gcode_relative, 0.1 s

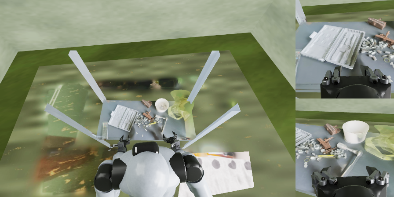R 299 -204 149, 80 13 -59, 16 -99 -1, 90. L 312 193 147, 75 -6 -66, -8 -100 1, 49. Camera -5 -11 1400, 49 -3 -87, -9 -100 -2

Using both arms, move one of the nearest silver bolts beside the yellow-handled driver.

T2 G91 G1 X2.6 Y-7.9 Z-4.4 A-0.3 B1.3 C0.7 S29.8
